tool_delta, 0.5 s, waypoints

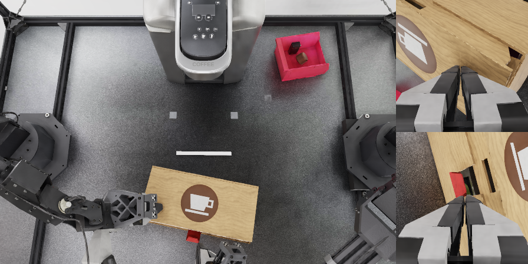R -10 697 -63, -39 70 60, 41 -45 79, 0. L -103 681 20, 64 76 3, -76 64 -5, 0. Camera 815, -2 96 27, 100 2 0

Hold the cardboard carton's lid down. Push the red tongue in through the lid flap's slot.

R499470518501500497500 L501504503500500500500
